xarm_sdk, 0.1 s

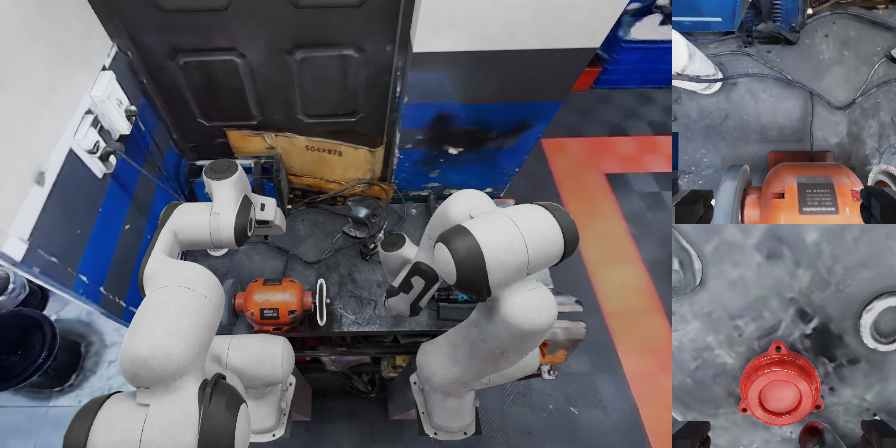R 247 -180 57, -16 -25 -95, 82 -57 1, 78. L 322 267 319, -1 2 -100, 0 -100 -2, 78. Camera -143 24 1181, 50 1 -87, -1 -100 -2
right.set_servo_cartesian([247.1, -179.7, 57.0, 179.3, 17.4, 54.9])
right.set_gripper_position(850)
left.set_servo_cartesian([322.1, 266.7, 318.9, -179.0, 0.4, -0.1])
left.set_gripper_position(850)

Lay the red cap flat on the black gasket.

right.set_servo_cartesian([244.8, -176.4, 38.4, 180.2, 18.1, 57.2])
